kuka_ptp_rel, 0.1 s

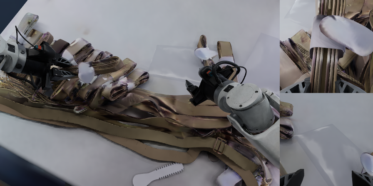R joints 10 -24 -22 -109 72 31 3, 508 -162 169, 57 41 -71, 74 -64 23, 52. L joints 31 -24 -34 -86 -37 26 -67, 467 220 184, 20 -69 -70, -95 -30 3, 17. Camera 154 -36 924, 35 5 -94, 14 -99 0

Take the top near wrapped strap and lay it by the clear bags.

R: PTP_REL {A1 0.86, A2 0.19, A3 0.12, A4 -0.98, A5 -3.13, A6 0.05, A7 3.59}
R: GRIP(52.9)
L: PTP_REL {A1 -1.53, A2 -2.36, A3 0.86, A4 1.26, A5 2.79, A6 -2.02, A7 -1.34}
L: GRIP(0.0)
